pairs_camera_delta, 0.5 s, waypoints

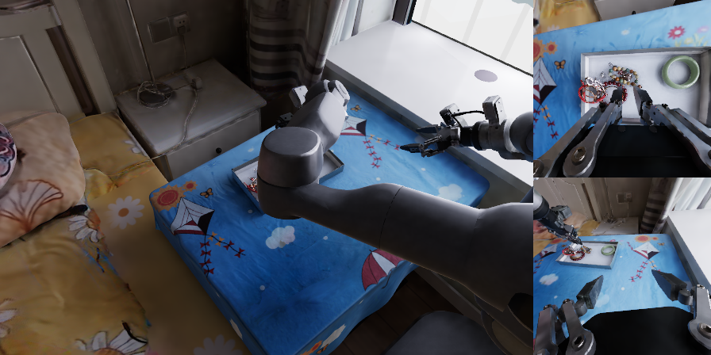R 387 -104 1055, -62 -3 79, 66 -56 50, 88. L 46 -52 1136, -31 40 86, 84 -32 44, 21. Camera 904, 0 -66 -75

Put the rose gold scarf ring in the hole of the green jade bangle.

L: position x=-39 y=+50 z=-43 rotation rx=-0.1 ry=-6.4 rz=-1.5 grip=+1
